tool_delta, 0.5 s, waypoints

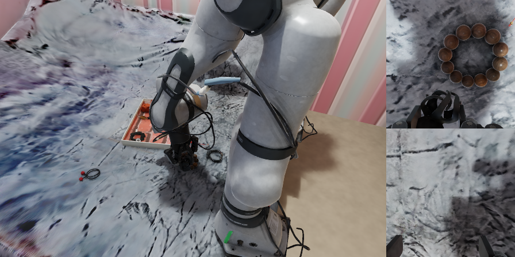R 107 553 1209, 0 100 0, 30 0 95, 89. L -28 696 596, 15 97 -20, 80 0 61, 47. Camera 767, 0 66 76, 100 0 0

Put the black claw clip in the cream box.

R500500500500500500501 L687576434498519472460
